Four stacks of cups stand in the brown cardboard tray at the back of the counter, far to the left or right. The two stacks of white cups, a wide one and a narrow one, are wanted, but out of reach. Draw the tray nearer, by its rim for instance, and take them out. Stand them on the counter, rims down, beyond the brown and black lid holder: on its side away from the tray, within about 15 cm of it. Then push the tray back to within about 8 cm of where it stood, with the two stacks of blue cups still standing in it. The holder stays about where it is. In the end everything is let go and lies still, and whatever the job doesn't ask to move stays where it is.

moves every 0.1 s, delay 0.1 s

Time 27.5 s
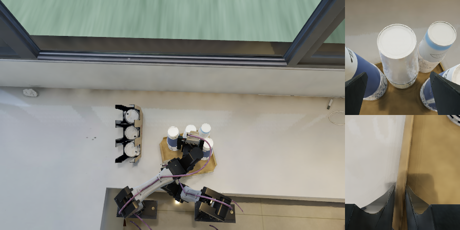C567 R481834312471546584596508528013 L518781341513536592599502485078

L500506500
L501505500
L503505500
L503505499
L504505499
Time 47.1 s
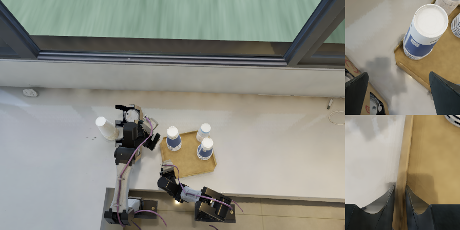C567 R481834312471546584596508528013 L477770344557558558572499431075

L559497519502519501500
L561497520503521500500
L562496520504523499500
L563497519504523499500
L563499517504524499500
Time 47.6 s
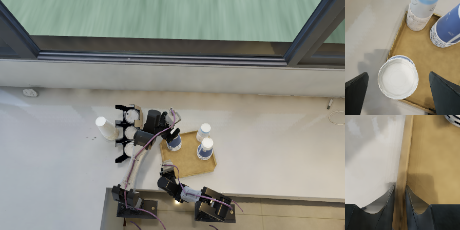C567 R481834312471546584596508528013 L504774352570560539550498413075

L559506513503522499500
L554511512503519499500
L545518508503515499500
L540521506503512499500
L533522505503508499500
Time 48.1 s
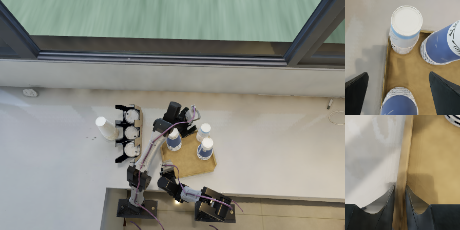C567 R481834312471546584596508528013 L525785357576561521528498404075

L530523504502506500500
L522519502501504500500
L516519500499503501500
L509512499
L504507499
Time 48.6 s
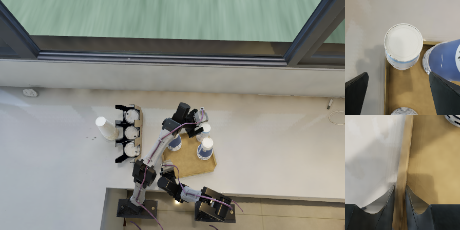C567 R481834312471546584596508528013 L534792358578560518523499403075

L503503498
L503501498
L502501498
L502501498
L502501498
L502501498
L502501498
L502501498
L502501498
L502501498
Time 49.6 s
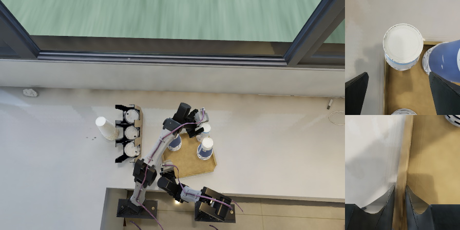C567 R481834312471546584596508528013 L534793358578560517522499402075

hold
hold
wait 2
L503506501
L508512502
L512518503
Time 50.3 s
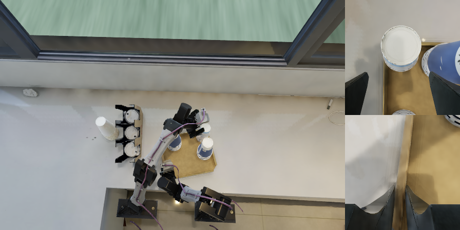C567 R481834312471546584596508528013 L536793358579559517521500402075

L514524502
L514525503499499501500
L514524503
L514523503
L514523503498497501500
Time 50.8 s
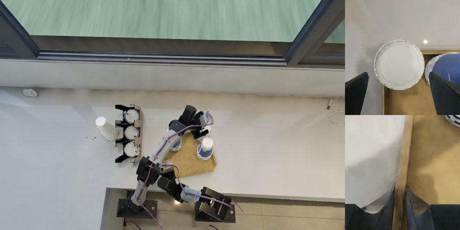C567 R481834312471546584596508528013 L543802359579559516519502402075

L512520503498497501500
L509518503498497501500
L504511502498497501500
L500506502498497500500
L499503502498497500460
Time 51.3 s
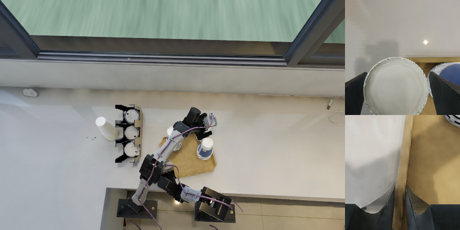C567 R481834312471546584596508528013 L547807359579560516519502402075

L499502501498498500460
L498501501498498500460
L499501501499498500460
L499501501499498500460
L498501501498498500460
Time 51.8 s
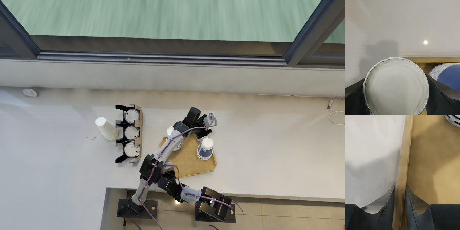C567 R481834312471546584596508528013 L547808359579560516519502402055

L498501501
L499501501
L499501501
hold
L499501501
L499501501
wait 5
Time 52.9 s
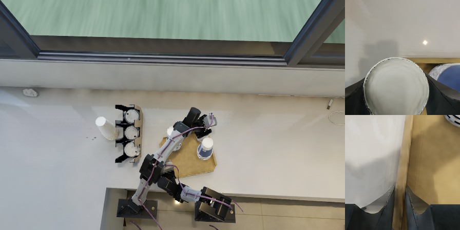C567 R481834312471546584596508528013 L547807359579560517520501402055

L503491502501500499490
L507481504503500497490
L505468503504500496490
L502456501505500496490
L499440500507500495490
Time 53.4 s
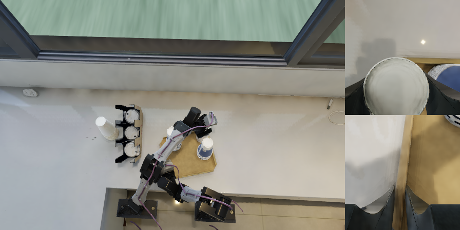C567 R481834312471546584596508528013 L546807359577561516523497403055

L497427501510500493490
L491416499512498492490
L486408496513496492490
L479397490514493491490
L472389489515490490490
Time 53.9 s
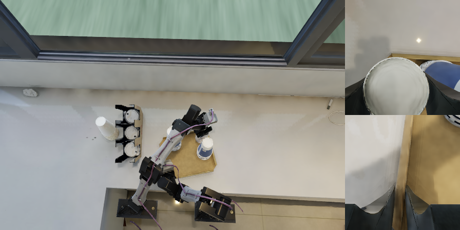C567 R481834312471546584596508528013 L544793356577561519527496404055

L465400483513487491490
L461414480510485493490
L457427473508483495490
L456436470506482497490
L457439467506481497490
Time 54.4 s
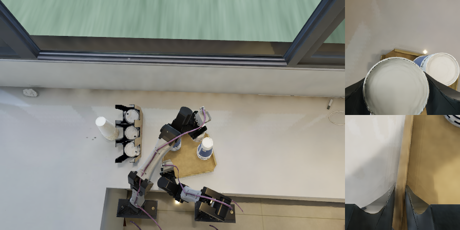C567 R481834312471546584596508528013 L531766348575556536544499410055

L458436464507481497490
L456429460508480495490
L457422457510479494490
L454423457511478493490
L449425458512477493490
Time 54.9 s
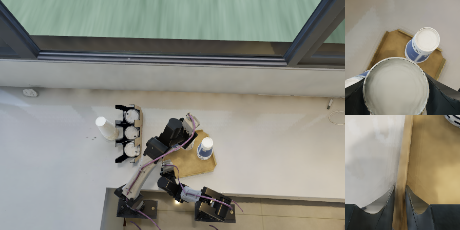C567 R481834312471546584596508528013 L515749333564557553565498424055

L437438462511475494490
L429448468510473495490
L424468475508473497490
L424483480506474499490
L421491483505474501490
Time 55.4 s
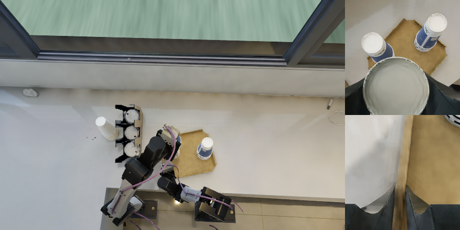C567 R481834312471546584596508528013 L490736321546553571585498447055

L424494482504476502490
L427492484506478502490
L429491483506480502490
L430491483506482503490
L434491484506484504490
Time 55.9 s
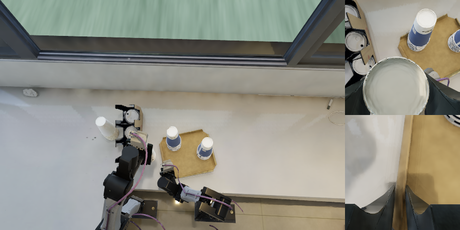C567 R481834312471546584596508528013 L459737317516554583598498481055

L437492492504487505490
L440493499503489505490
L441490501504491506490
L442485501506492507490
L442484499506493508490
